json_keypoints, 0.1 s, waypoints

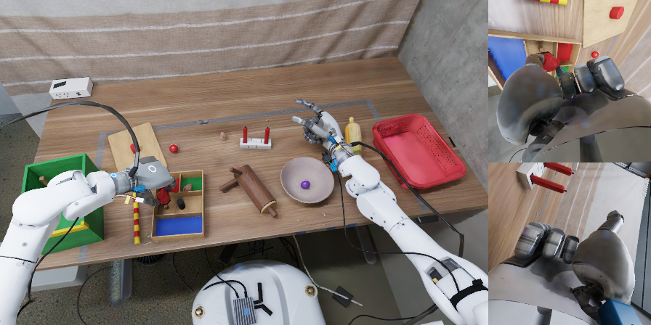R 651 -177 164, 42 91 6, -86 37 35, 95, tips -63 -111 233, -62 -224 231, -20 -142 134, 1 -143 131, 21 -149 124. L 484 253 84, 18 22 -96, 76 -65 -1, 31, tips -65 146 219, -66 187 220, -32 149 122, -11 150 120, 9 156 113. Camera 68 86 850, 53 -10 -84, -18 -98 0
{"right": {"points": [600.4, -285.5, 156.6, 700.2, -198.3, 144.3, 601.4, -155.3, 184.4], "thumb": [-62.7, -110.9, 232.8], "index": [-61.6, -224.5, 231.1], "middle": [-20.0, -142.5, 134.4], "ring": [1.2, -142.8, 131.0], "little": [20.7, -148.9, 123.7]}, "left": {"points": [463.1, 227.0, 198.7, 503.7, 236.6, 83.3, 464.9, 269.8, 83.7], "thumb": [-65.5, 145.5, 219.0], "index": [-66.1, 187.5, 219.9], "middle": [-31.7, 149.0, 122.4], "ring": [-10.6, 150.4, 119.7], "little": [9.1, 156.5, 112.6]}}

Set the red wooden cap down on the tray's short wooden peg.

{"right": {"ring": [1.1, -142.9, 131.0]}, "left": {"points": [462.9, 227.4, 197.8, 491.5, 247.4, 82.6, 476.1, 260.1, 82.7], "index": [-66.2, 187.7, 219.9], "little": [9.1, 156.5, 112.5]}}
